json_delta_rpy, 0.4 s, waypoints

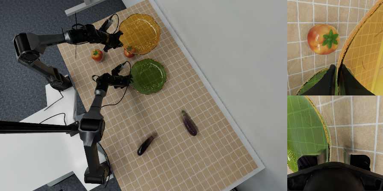R 376 102 23, 55 -6 -83, -83 8 -56, 35. L 426 285 174, 56 3 -83, 83 4 56, 3. Camera 312 -214 942, 11 21 -97, 88 -47 0

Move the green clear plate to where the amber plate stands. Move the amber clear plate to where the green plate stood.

{"right": {"position": {"x": 0.6, "y": 2.9, "z": 4.9}, "rotation": {"roll": 0.5, "pitch": -0.6, "yaw": -0.5}, "grip": 0.36}, "left": {"position": {"x": 0.4, "y": -0.3, "z": 0.4}, "rotation": {"roll": -0.1, "pitch": -0.3, "yaw": 0.2}, "grip": 0.00}}
